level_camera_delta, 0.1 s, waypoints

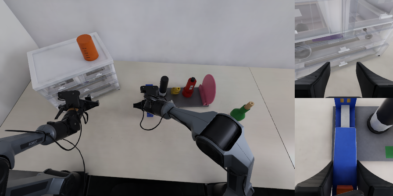R 18 660 365, -2 88 47, 100 1 2, 34. L -299 578 360, -14 50 85, 99 1 15, 46. Camera 709, 1 85 53, 100 -1 0

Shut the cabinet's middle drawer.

R500500504500500499498 L500500500499499500499
